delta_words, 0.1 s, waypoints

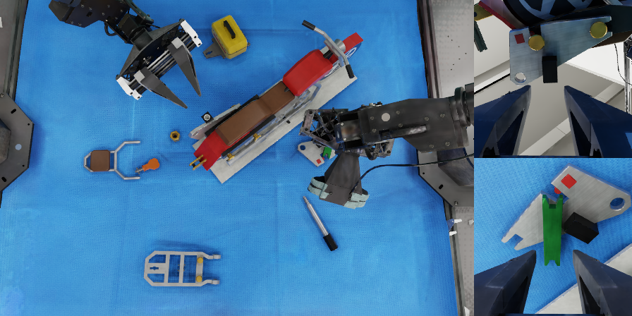R 211 637 168, 5 98 16, -96 1 27, 28. L -61 543 213, 64 -1 -77, 76 -20 62, 25. Camera 675, 4 98 19, 100 -4 0

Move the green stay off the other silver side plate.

R right 8 down 12 away 3 tipright 1 open 2 L right 1 tipaway 0 open 1
